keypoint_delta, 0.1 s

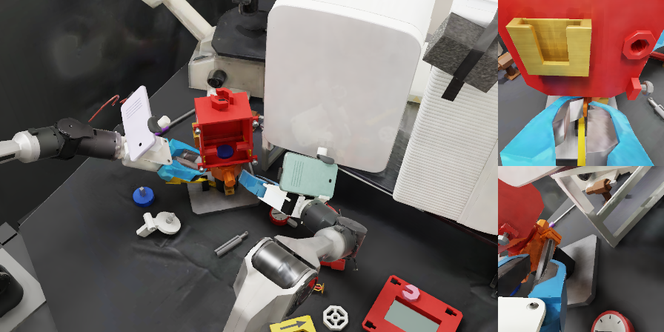R 3 1028 793, -52 35 78, 78 57 26, 24. L -104 1024 828, 84 50 19, 22 0 -97, 9. Camera 1119, 0 78 63, 100 0 0

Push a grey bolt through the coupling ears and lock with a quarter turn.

R498502499494501495504507499 L500500500498500509502500491
